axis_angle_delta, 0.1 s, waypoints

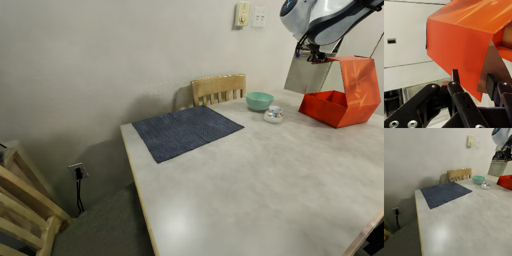R 618 -251 285, -14 -86 -48, 8 48 -88, 35. Camera 263 633 363, 75 -41 -52, -49 -87 -1

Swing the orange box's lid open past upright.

position: -11.0 2.1 4.3; rotation: -0.16 -0.60 -0.78 25.0; gripper: 3.4
